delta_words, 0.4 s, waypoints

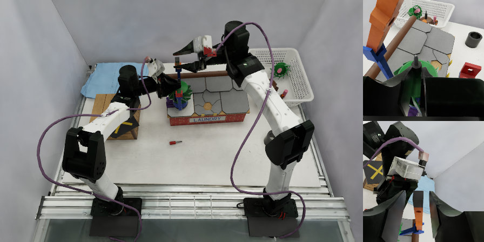R -33 531 544, -100 3 -3, -4 -58 82, 37. L -43 684 574, 93 4 36, 36 0 -93, 15. Camera 958, -3 86 51, 100 4 0

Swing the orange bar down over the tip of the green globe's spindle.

R left 1 down 1 away 4 cw 1 close 32 L right 0 close 15
